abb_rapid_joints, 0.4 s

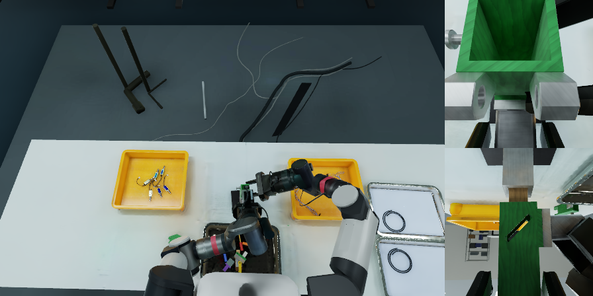R joints -96 -50 112 -67 166 48 -36, 402 -28 179, -8 86 -51, -100 -9 0, 43. L joints -46 11 -57 -104 -17 97 18, 348 -16 135, 64 6 -76, 9 -100 -1, 43. Camera 30 56 1309, 45 3 -89, 3 -100 -2
T_ROB_R: MoveAbsJ [-95.9,-49.7,111.9,-66.5,166.4,47.6,-36.1], vmax, fine, tool0;
T_ROB_R: g_MoveTo 42.9;
T_ROB_L: MoveAbsJ [-46.3,10.7,-56.5,-103.9,-17.0,96.7,17.5], vmax, fine, tool0;
T_ROB_L: g_MoveTo 43.1;

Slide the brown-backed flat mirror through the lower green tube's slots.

T_ROB_R: MoveAbsJ [-96.9,-56.3,112.4,-73.0,166.6,47.0,-36.3], vmax, fine, tool0;
T_ROB_R: g_MoveTo 45.4;
T_ROB_L: MoveAbsJ [-45.8,10.5,-57.5,-109.0,-17.6,101.9,18.5], vmax, fine, tool0;
T_ROB_L: g_MoveTo 45.4;
